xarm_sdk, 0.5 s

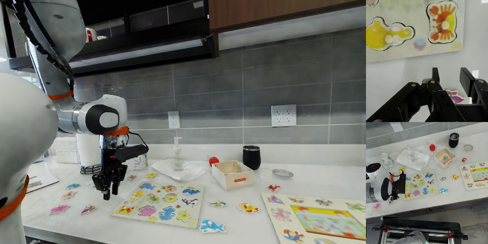R 307 161 58, -12 8 -99, -98 -14 11, 30. Camera -8 -313 352, 88 46 -11, 46 -89 -7
arm.set_servo_cartesian([307.3, 161.0, 57.6, 173.8, 5.3, -82.5])
arm.set_gripper_position(306)

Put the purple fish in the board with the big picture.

arm.set_servo_cartesian([275.7, 232.3, 53.4, 178.7, 0.9, -90.0])
